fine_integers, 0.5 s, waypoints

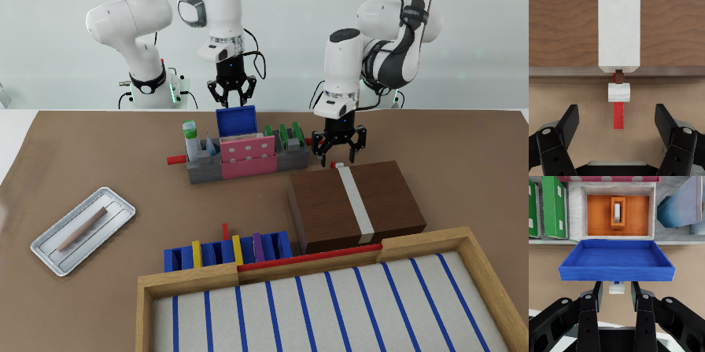R 253 -92 122, 26 5 -97, 18 -98 0, 38. L 412 196 64, 33 6 -94, 16 -99 0, 79. Camera 1060 -13 860, -60 1 -80, 1 100 0
25312,-9209,12156,-30785,-2748,-4081,3815,41160,19616,6448,-30546,-2409,-5332,7925

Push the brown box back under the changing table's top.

25348,-9177,12250,-30772,-2747,-4110,0,45060,20257,3926,-30563,-2432,-5270,7959
